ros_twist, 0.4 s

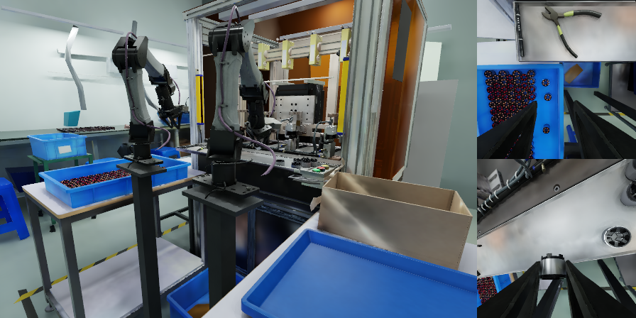R 363 -59 222, 43 23 -87, -22 -91 -35, 34. L 242 374 273, 33 2 -94, 5 -100 0, 48. Camera -444 -705 376, 71 67 -21, 69 -73 0

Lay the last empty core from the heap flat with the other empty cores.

right_twist: {linear: {x: 0.001, y: -0.003, z: 0.001}, angular: {x: 0.00, y: 0.01, z: 0.01}}
right_gripper: {position: 0.000}
left_twist: {linear: {x: 0.000, y: 0.000, z: 0.000}, angular: {x: 0.00, y: 0.00, z: 0.00}}
left_gripper: {position: 0.049}
